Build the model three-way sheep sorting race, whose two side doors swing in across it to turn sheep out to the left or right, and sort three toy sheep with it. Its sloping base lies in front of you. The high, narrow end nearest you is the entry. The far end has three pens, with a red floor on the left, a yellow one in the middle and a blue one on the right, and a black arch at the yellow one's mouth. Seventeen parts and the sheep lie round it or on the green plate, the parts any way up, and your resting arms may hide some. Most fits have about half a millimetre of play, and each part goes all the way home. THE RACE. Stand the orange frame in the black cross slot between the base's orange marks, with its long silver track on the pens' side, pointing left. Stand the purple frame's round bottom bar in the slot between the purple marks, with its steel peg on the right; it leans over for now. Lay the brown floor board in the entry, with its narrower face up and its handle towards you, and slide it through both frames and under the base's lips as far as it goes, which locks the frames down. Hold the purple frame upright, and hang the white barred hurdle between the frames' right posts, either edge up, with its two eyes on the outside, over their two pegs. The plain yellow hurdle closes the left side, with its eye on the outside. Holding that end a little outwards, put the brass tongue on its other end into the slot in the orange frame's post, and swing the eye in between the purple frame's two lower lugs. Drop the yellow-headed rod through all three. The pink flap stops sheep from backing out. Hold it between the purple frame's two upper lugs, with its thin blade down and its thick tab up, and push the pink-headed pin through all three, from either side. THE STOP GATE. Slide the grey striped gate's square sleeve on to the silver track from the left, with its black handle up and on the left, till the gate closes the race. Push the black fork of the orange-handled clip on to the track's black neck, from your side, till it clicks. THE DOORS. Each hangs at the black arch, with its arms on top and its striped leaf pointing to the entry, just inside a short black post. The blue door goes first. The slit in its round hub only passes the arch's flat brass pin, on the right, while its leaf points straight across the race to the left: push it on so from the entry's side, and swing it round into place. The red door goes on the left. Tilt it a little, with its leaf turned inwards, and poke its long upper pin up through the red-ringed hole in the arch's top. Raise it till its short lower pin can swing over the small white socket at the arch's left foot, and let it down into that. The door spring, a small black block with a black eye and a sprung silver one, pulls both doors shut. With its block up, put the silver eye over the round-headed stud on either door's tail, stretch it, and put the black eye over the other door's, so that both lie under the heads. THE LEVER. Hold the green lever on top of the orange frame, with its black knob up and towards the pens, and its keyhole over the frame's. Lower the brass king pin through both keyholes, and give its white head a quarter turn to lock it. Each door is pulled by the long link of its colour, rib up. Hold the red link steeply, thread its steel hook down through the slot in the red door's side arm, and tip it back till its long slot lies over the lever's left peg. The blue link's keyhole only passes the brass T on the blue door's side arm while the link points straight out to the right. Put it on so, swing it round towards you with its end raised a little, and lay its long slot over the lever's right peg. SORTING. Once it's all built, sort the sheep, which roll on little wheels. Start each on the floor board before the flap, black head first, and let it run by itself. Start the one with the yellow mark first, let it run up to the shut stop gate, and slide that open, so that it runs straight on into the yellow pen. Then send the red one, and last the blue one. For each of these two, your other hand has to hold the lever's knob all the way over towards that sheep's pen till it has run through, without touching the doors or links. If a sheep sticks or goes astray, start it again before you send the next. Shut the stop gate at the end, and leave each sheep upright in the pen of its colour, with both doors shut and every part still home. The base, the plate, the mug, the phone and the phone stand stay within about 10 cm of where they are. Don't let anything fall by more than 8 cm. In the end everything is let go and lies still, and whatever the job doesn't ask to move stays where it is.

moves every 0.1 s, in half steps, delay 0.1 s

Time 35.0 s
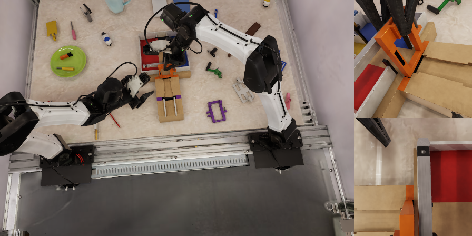C574 R487705360453586481488515598029 L472711344566548558557518420065

R500492502
R500496502
hold
hold
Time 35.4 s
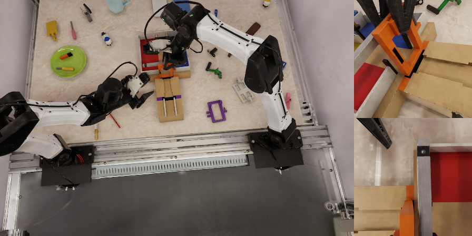C574 R487704360453586481488515598029 L472711344566548558557518420065

hold
hold
R500502502502500500490
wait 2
R500504500
R502504500502502498490
R502504498
R503506496
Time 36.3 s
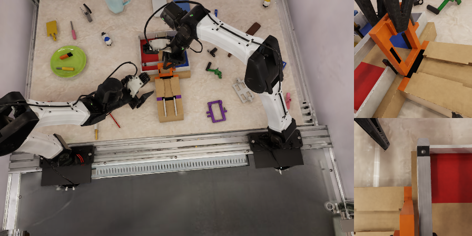C574 R487703361452586483488513598029 L472711344566548558557518420065

R503510494500500498490
R503516492501500496490
R504516491
R501512492
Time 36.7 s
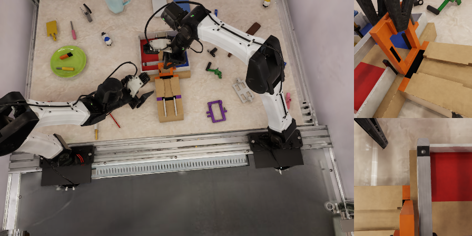C574 R488705361453587484488512599029 L472711344566548558557518420065

R501502496
hold
R500494500
hold
